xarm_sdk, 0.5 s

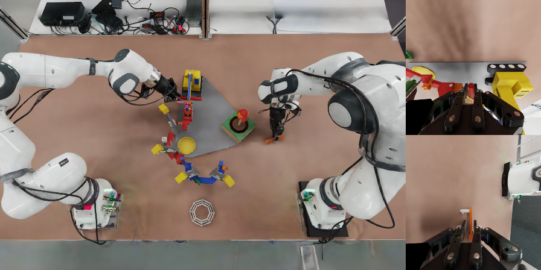R 283 -351 23, -67 -7 -74, -74 -7 67, 19. L 469 148 115, -4 -52 -85, 100 -7 0, 16. Camera -83 20 1058, 34 0 -94, 0 -100 0
right.set_servo_cartesian([283.0, -351.5, 22.7, 137.6, -0.6, -84.4])
right.set_gripper_position(195)
left.set_servo_cartesian([468.7, 147.5, 114.6, -179.8, 31.6, 86.2])
left.set_gripper_position(163)

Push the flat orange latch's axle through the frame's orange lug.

right.set_servo_cartesian([284.8, -351.3, 25.2, 137.7, -0.4, -84.4])
right.set_gripper_position(202)
left.set_servo_cartesian([467.8, 150.3, 106.9, -179.6, 29.7, 86.3])
left.set_gripper_position(4)
